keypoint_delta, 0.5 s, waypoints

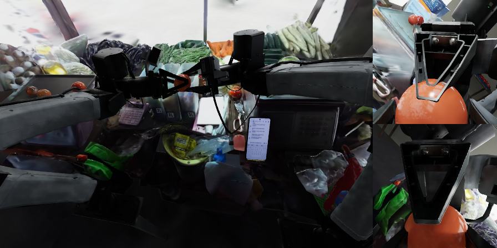R -27 279 385, -99 10 -6, -11 -69 72, 39. L -33 283 383, 98 10 16, 18 -72 -68, 62. Camera 651, -6 77 64, 100 7 0

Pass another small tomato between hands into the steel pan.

R538497498499498509501505504 L463495494501499497499505503
